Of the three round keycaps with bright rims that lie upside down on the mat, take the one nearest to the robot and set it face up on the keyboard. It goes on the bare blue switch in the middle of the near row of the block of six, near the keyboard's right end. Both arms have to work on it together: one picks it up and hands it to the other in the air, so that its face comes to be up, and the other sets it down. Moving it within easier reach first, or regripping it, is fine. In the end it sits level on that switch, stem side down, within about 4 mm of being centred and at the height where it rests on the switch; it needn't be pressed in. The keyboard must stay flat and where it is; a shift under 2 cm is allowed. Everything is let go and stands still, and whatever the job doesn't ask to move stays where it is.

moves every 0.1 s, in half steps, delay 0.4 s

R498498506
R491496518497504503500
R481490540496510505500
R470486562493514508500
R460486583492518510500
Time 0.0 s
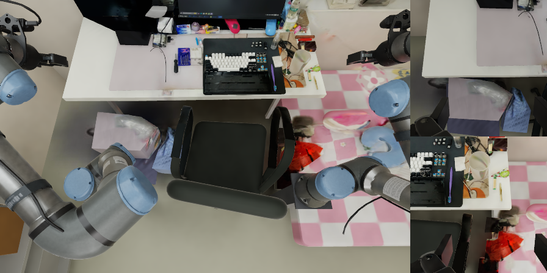C568 R631659382500588548600499503088 L367657379500587549600500500088

R448490604489522513500
R438498624486528514500
R427508641485532516500
R420526656484534515500
R414546666484536515500
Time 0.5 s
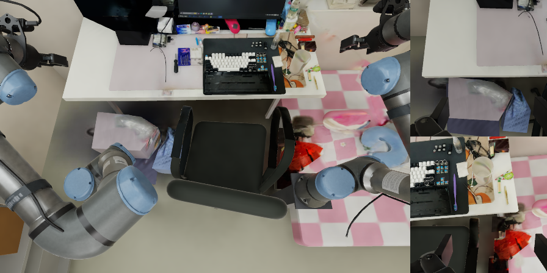C568 R623657397499590543599505491088 L367657379500587549600500500088

R407566674482538513500
R404590675481540512500
R402612675481542512500
R402636668481542512500
R404656658481544510500
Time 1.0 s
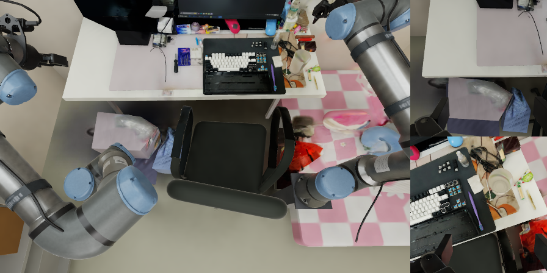C568 R605664433499595531592514463088 L367657379500587549600500500088

R408672647480542507500
R415684628481542506500
R422690612483538504500
R431690592484538503500
R439680576487534501500
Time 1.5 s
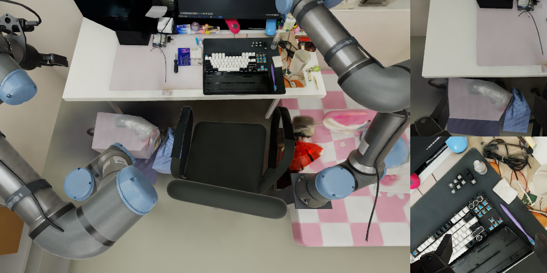C568 R583695471499599517572513432088 L367657379500587549600500500088

R450668558487530501500
R458650542489526500500
R470624529491522501500
R478594518494516500500
R488556510496508500500
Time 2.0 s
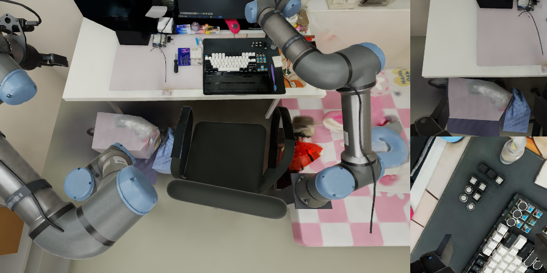C568 R568737491500600505550504413088 L367657379500587549600500500088

R493526506
R497508501
hold
hold
hold
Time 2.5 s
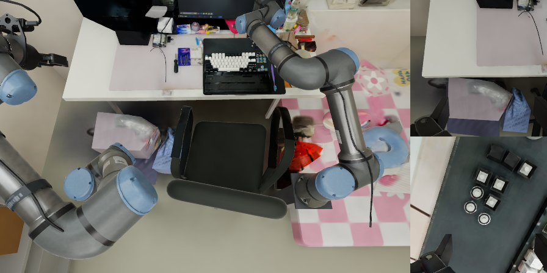C568 R563756496500600500539500408088 L367657379500587549600500500088

hold
hold
R499504504500502500460
R500508506500502500460
R500512506500504500460
R502512507500502500460
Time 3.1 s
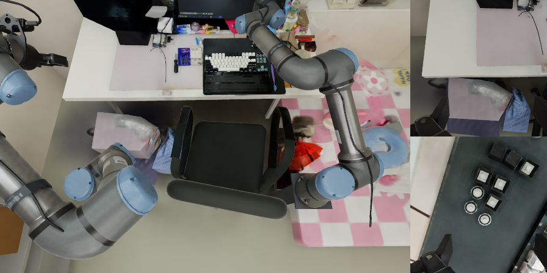C568 R563756496500600500539500408088 L367657379500587549600500500088

R502508505500502500466
R502506507500502500476
R505506504500502500485
R504508506
R505506504
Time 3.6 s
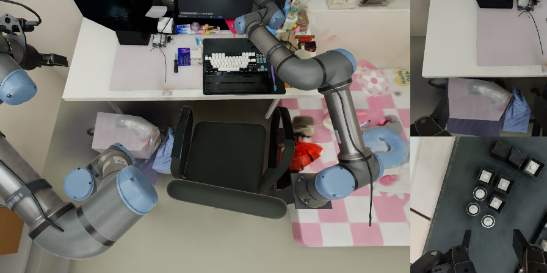C568 R563758497500600500538500407038 L367657379500587549600500500088

R503506503
R504504501
R506506502
R506506500
R506508500
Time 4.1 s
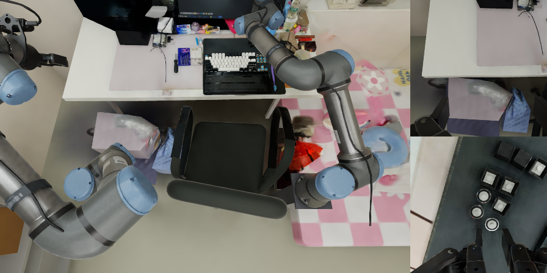C568 R563760498500600500537500407023 L367657379500587549600500500088

R504506500
R504502501
R504504501
R506506502
R506508502
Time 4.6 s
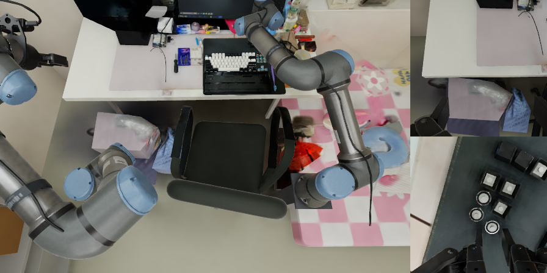C568 R563761498500600500537500407023 L367657379500587549600500500088

R506506502
R504506501
R504506500
R504508500
R504506500
R504504500
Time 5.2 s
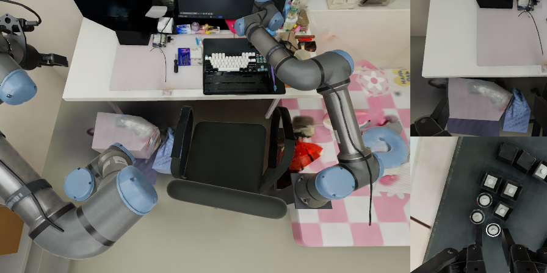C568 R564762499500600500537500407023 L367657379500587549600500500088

R504502500
R504502500
R504500500
R504500500
R504500500
R504500500
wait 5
R504502500
R505502498
R505502498498502499493
R505502498498502499493
R504502500498502499493
hold
hold
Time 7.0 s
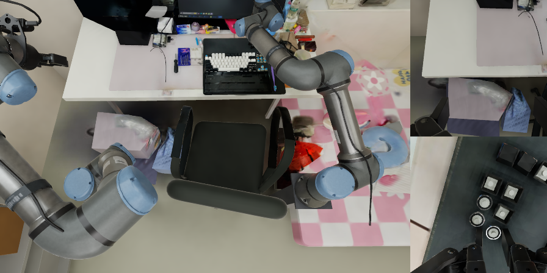C568 R564763498500600500537500407023 L367657379500587549600500500088

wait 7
R500498500
R500494500
R500482500
R499470502
R499462502
R499456504
R499456502
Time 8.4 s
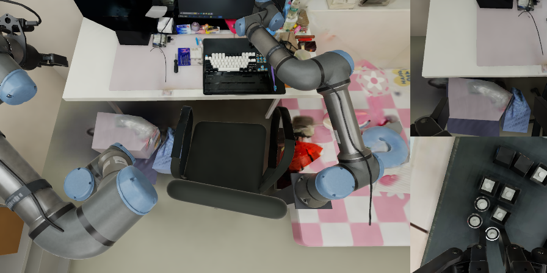C568 R565762498500600499536499407016 L367657379500587549600500500088

R499456502
R499468502
R499480504
R499488504
R499490502
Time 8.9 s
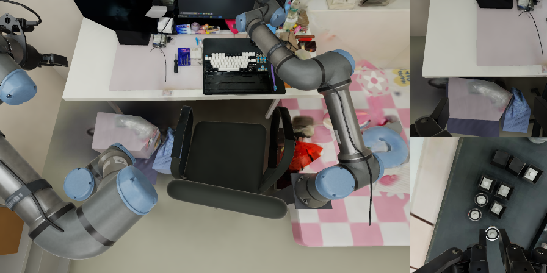C568 R565755498500600499536499407016 L367657379500587549600500500088

R499492502
R499494502
R499492502
hold
hold
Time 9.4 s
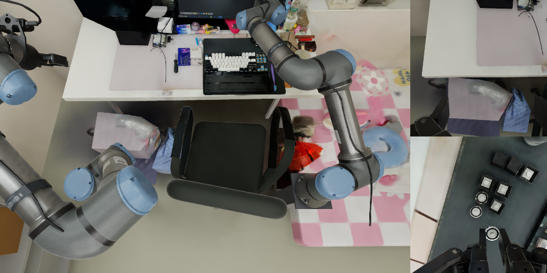C568 R565754498500600499536499407016 L367657379500587549600500500088

hold
hold
R496500500502498501500
R482498504506496502500
R460494510511490506500
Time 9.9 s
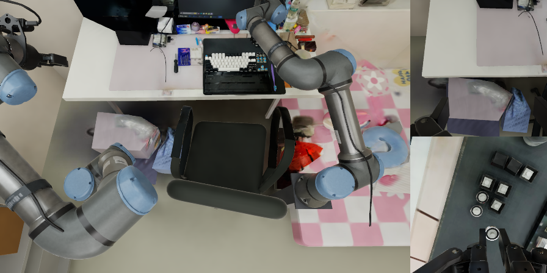C568 R564753498500600499536499407016 L367657379500587549600500500088

R435490514516484508500
R415486517519480512500
R396480514523476513500
R380474512526472516500
R367468507532468518500
R356460501533466519500
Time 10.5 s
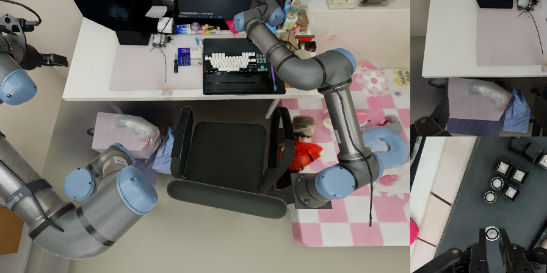C568 R555751501495600508544510411016 L367657379500587549600500500088

R349452492537464520500
R345442480539462521500
R345436469541462522500
R347428457541462522500
R351424446541462522500
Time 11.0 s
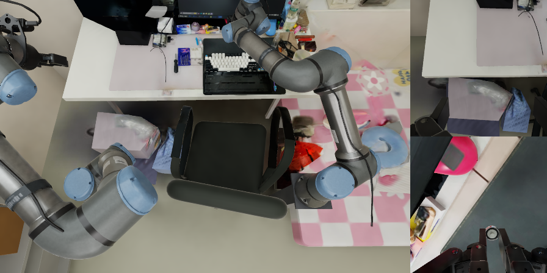C568 R525743502476593529560537430016 L367657379500587549600500500088

R360420434541462522500
R368418425544464521500
R381418419542466520500
R394420413540468519500
R407424412538470519500
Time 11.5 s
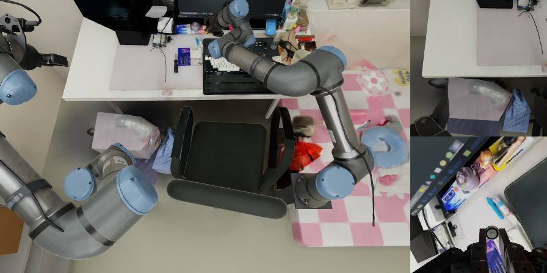C568 R491727493450573546567566467016 L367657379500587549600500500088

R422430413534474517500
R435436418531478514500
R448444427527480512500
R459454438522484510500
R471468453516488508500
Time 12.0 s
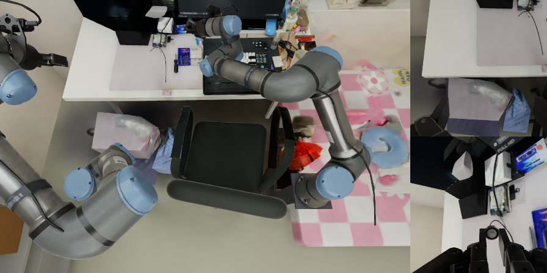C568 R467709474428548550559581507016 L367657379500587549600500500088

R482480470509494505500
R490492486506496502500
R496498494
R497500497
hold
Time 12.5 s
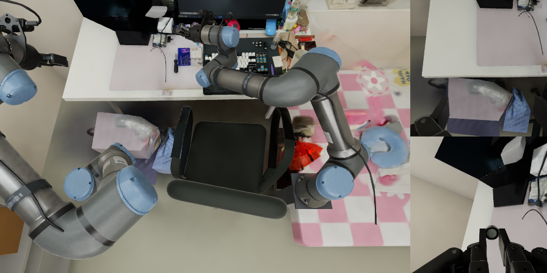C568 R459699461419534548551582526016 L367657379500587549600500500088

hold
L502500505501500498500
L507498520499498491500
L518494543499496480500
L528492568497494469500
L541496590494494459500
L551500609489492451500
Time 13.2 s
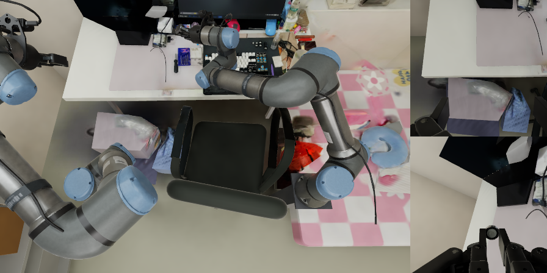C568 R459699460419534548550582527016 L367657380501587550600498501088

L566506625484490445500
L580514635478486440500
L595524645469486439500
L611536649461484438500
L625552650456484441500
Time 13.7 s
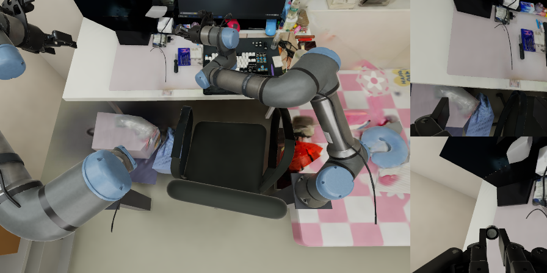C568 R459699460419534548550582527016 L377657401527585545594466508088

L638566644449484442500
L648578635446486445500
L655588621442486450500
L659598605441488458500
L655600588441490465500
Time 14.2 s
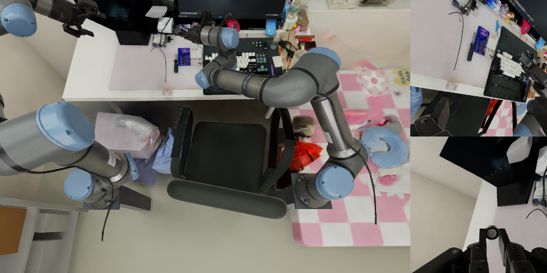C568 R459699460419534548550582527016 L403666435562574526566433535088

L647598570445492471500
L630592553451492477500
L610580537458494482500
L583562525468496488500
L552538515479498492500
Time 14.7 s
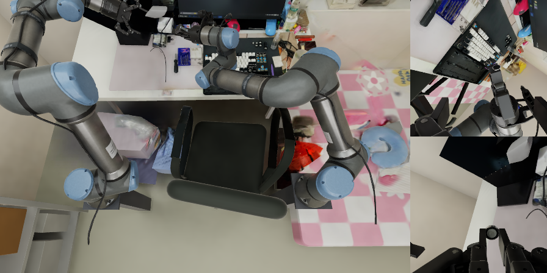C568 R459699460419534548550582527016 L438687458583556502539440570088

L523518507493500497500
L506504502
hold
hold
hold
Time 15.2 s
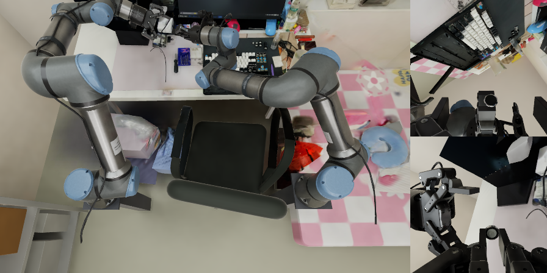C568 R459699460419534548550582527016 L455700464587548493531455584088

L504502500500500500460
L507504498500500500460
L509504499500500500460
L507504498500500500460
L506502500500500500470
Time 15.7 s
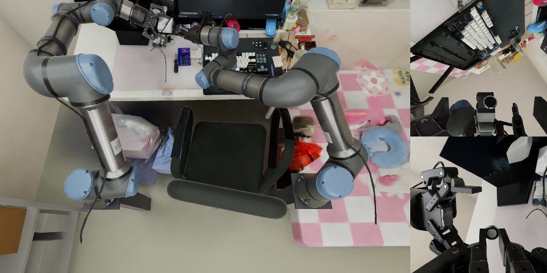C568 R459699460419534548550582527016 L455700464588548493532454583087

L506504500498500499477
L506502500498500499490
L506504500
L506502500
L504502500
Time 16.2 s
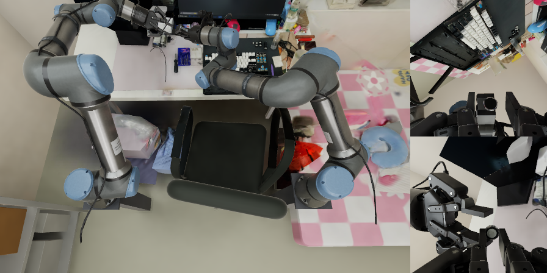C568 R459699460419534548550582527016 L457700464588548493532454583025

L504504500
L504504500
L506504500
L506506500
L506506500
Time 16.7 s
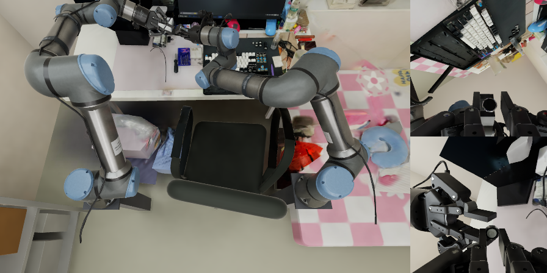C568 R459699460419534548550582527016 L458701464588548493531455583024

L504504500
L503502499
hold
hold
hold
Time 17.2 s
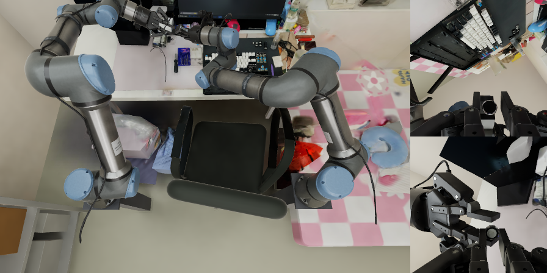C568 R459699460419534548550582527016 L459701464588548493531455583024

hold
L500502500500500500492
L500502500502500501492
L500502500502500501492
hold
R502500501500500500540
R503500499500500500540
R503498499500500500540
R505498498500500500540
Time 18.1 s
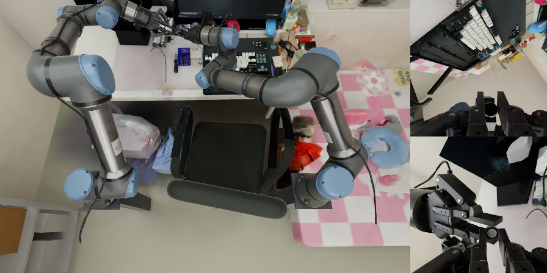C568 R459699460419534548550582527016 L459702464588548493531454583016

R505496498500500500540
R503496499500500500536
R502496501500502500524
R502496501500502500512
R502496501
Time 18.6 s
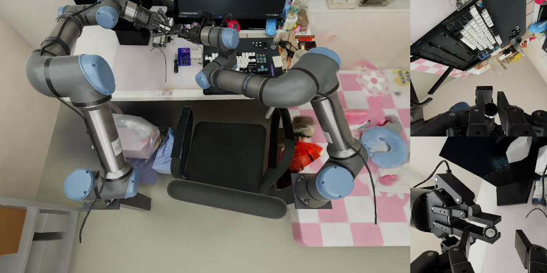C568 R459699460419534548550582527064 L459702464587548493532454583016

hold
hold
hold
hold
hold
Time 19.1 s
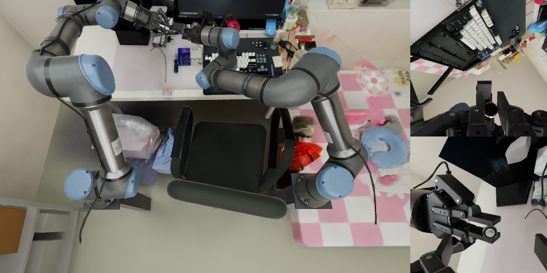C568 R459699460419534548551582527088 L459702464587548493532454583016

hold
R522498508498502499500
R584492527493506495500
R675484551485514490500
R764478559478524485500
R833478542470530482500
R728486518479520488500
R750492489476522491500
R792506452469528491500
R758502456475526493500
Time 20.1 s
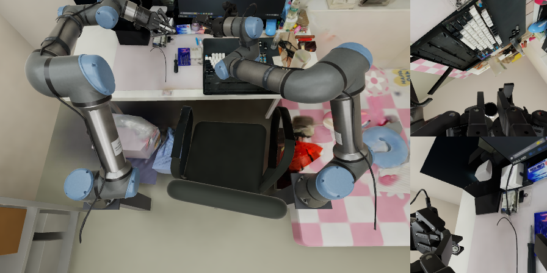C568 R502696469430547553560580508088 L459702464587548493532454583016

R736508424474526495500
R747524390469528497500
R716516402473524498500
R671520393478520500500
R653530383478520502500
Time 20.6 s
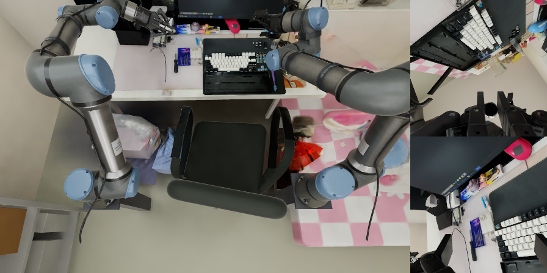C568 R555696462443562553564575482088 L459702464587548493532454583016

R673534358473526503500
R598522409484516503500
R541510460494506500500
R510504491
hold
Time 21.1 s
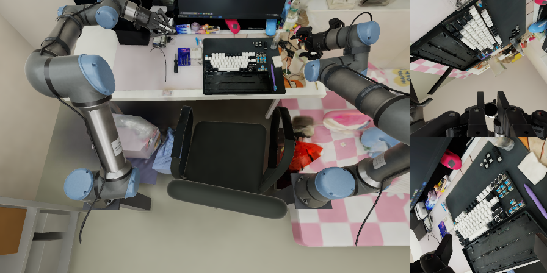C568 R604702433453574549558567453088 L459702464587548493532454583016

hold
hold
L506504502504502501500
L524520509512510507500
L551544517527520514500
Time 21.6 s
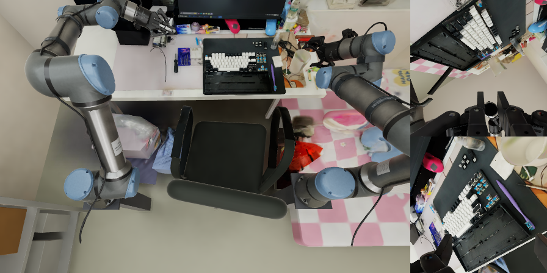C568 R609704427455575548556566450088 L459702464587548493532454583016

L577572529542530520500
L602592536555540525500
L626606545567548527500
L650614550576552531500
L670616553584554532500
L688612552589554531500
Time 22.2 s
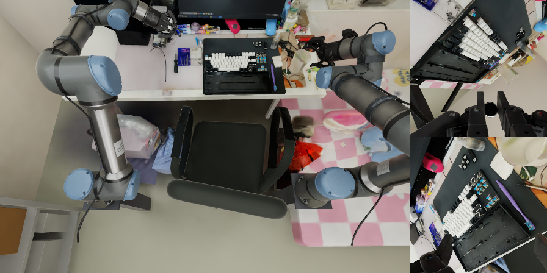C568 R609704427455575548556566450088 L472712468580560492550441563016

L703604545591554530500
L713592529590550528500
L715576513590546523500
L710560492587540520500
L698544474581534518500
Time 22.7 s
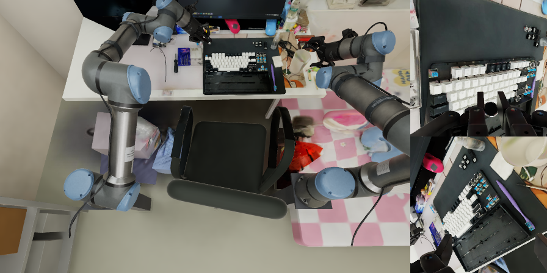C568 R609704427455575548556566450088 L511737480562578509579439491016

L678530458572528514500
L651520450563522509500
L622514450551516506500
L587510456537512503500
L552508470523506502500
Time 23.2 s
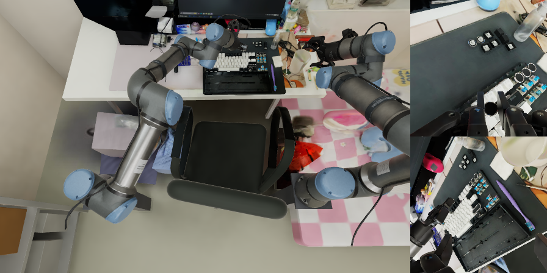C568 R609704427455575548556566450088 L559748478557570543574479436016

L522506487508504501500
L505506498
L500506500
L497508501
L497506503
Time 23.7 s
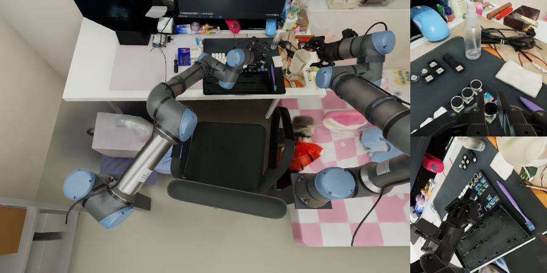C568 R609704427455575548556566450088 L577749469560557556568500427016

L497506503
L497504501
hold
hold
hold
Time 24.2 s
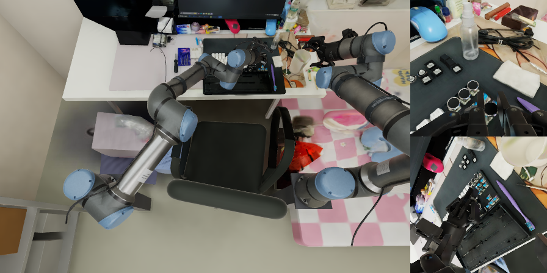C568 R609704427455575548556566450088 L577750469560558555568500427016

hold
L501504503
L503508503
L502510505
L502510505
L501508503
L501508503
L501508503
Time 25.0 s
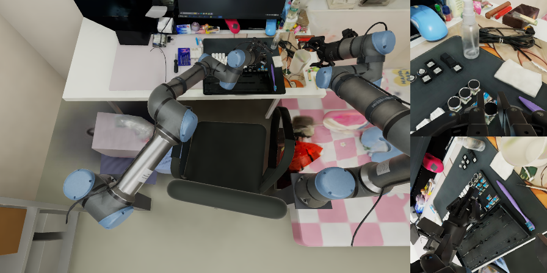C568 R609704427455575548556566450088 L578751470560558555568500427016

L501508503
L501506503
L501506503
L501506503
L501506503
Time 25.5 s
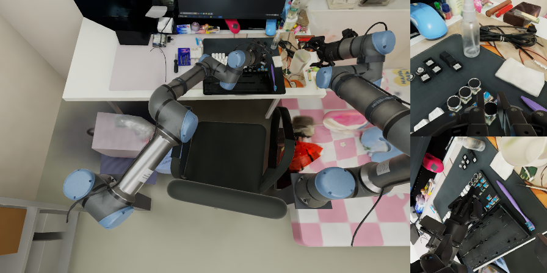C568 R609704427455575548556566450088 L578753470560558555568500427016

L499506502
L500506500
L500506500
L500506500
L500508500
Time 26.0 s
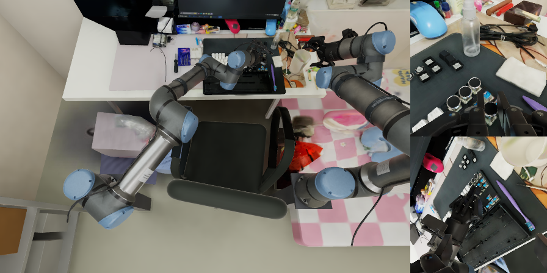C568 R609704427455575548556566450088 L578754471560558555568500427016

L500506500
L500506500
hold
hold
hold
